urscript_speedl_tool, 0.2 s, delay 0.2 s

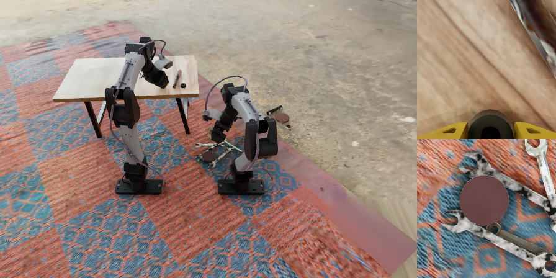R 39 815 911, -37 92 12, 28 -2 96, 89. L -212 683 1099, 30 86 41, 80 0 -59, 23. Camera 990, 0 68 73, 100 0 0

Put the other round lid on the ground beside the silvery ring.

speedl(in_tool([-0.046, -0.016, 0.255, -0.08, -0.05, 0.35]), a=5) # right
rq_move(10) # right
speedl(in_tool([0.000, 0.000, 0.000, 0.00, 0.00, 0.00]), a=5) # left
rq_move(206) # left
